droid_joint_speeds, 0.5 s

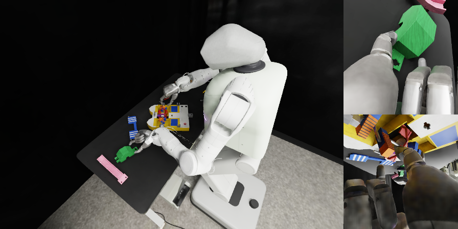R joints 62 -39 11 78 -126 -11 11, 481 -43 113, 16 40 -90, -79 -50 -36, 34, tips -48 -74 198, -45 -118 199, -24 -79 96, -4 -83 91, 16 -88 80. L joints 24 -27 54 74 128 36 -1, 469 356 44, 34 91 -26, 94 -35 -1, 61, tips -51 61 200, -51 133 200, -25 76 100, -5 79 94, 14 82 85. Camera -22 656 935, 36 -57 -74, -84 -54 0

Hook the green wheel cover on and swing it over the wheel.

[0.00, 0.00, 0.00, 0.00, 0.00, 0.00, 0.00, 0.61, 0.000, 0.000, 0.000, 0.000, 0.000, 0.000, 0.000, 0.000, 0.000, 0.000, 0.000, 0.000, 0.000, 0.000, 0.000, 0.05, 0.03, 0.01, -0.11, 0.00, -0.02, -0.04, 0.37, 0.000, 0.000, 0.000, 0.000, 0.000, 0.000, 0.000, 0.000, 0.000, 0.000, 0.000, 0.000, 0.000, 0.000, 0.000]
